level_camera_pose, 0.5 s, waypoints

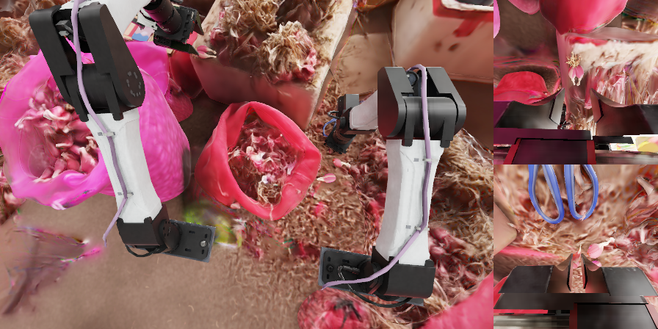R 250 816 285, 14 98 17, 80 -1 -60, 16. L -194 523 528, 3 94 35, 30 -34 89, 55. Camera 871, -8 96 27, 100 8 0
R563704321514598517580499440016 L452631382503594535530466589055

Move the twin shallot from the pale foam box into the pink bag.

R563707321514598517580499440000 L451636384503593536530465589056
